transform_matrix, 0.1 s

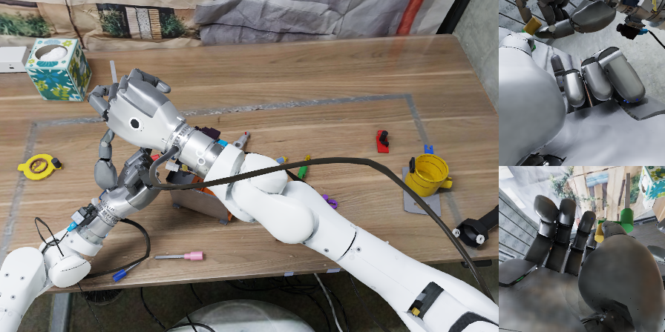R 516 178 357, 61 60 -52, 4 62 78, 12, tips -75 152 231, -75 175 228, -92 134 186, -105 129 162, -107 127 139. L 488 181 291, 14 -10 98, 25 -96 -14, 30, tips -72 141 219, -70 182 219, -36 153 135, -15 153 131, 1 157 123. Camera 23 -17 876, 55 -3 -84, -5 -100 0
right matrix: -0.793 0.042 0.608 0.516 0.496 0.625 0.603 0.178 -0.355 0.780 -0.516 0.357; gripper: 0.012; thumb: -0.075 0.152 0.231; index: -0.075 0.175 0.228; middle: -0.092 0.134 0.186; ring: -0.105 0.129 0.162; little: -0.107 0.127 0.139
left matrix: -0.958 0.247 0.145 0.488 -0.263 -0.959 -0.105 0.181 0.113 -0.138 0.984 0.291; gripper: 0.030; thumb: -0.072 0.141 0.219; index: -0.070 0.182 0.219; middle: -0.036 0.153 0.135; ring: -0.015 0.153 0.131; little: 0.001 0.157 0.123

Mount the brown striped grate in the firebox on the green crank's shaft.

right matrix: -0.793 0.041 0.607 0.501 0.494 0.626 0.603 0.175 -0.356 0.778 -0.517 0.361; gripper: 0.000
left matrix: -0.958 0.247 0.144 0.488 -0.263 -0.959 -0.104 0.181 0.113 -0.137 0.984 0.291; gripper: 0.032; index: -0.070 0.181 0.219
